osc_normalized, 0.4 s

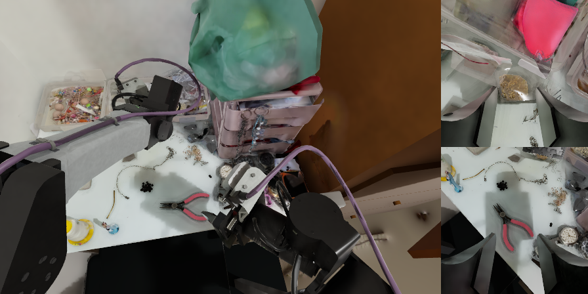R 223 -66 141, 66 67 -34, 71 -70 -1, 51. L 478 81 19, 62 34 -70, 47 -88 -1, 47. Camera 122 -27 564, 46 -14 -88, -16 -98 8

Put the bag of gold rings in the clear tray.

[0.007, -0.090, 0.035, -0.013, 0.023, -0.024, -0.20, 0.000, 0.000, 0.000, 0.000, 0.000, 0.000, -0.10]
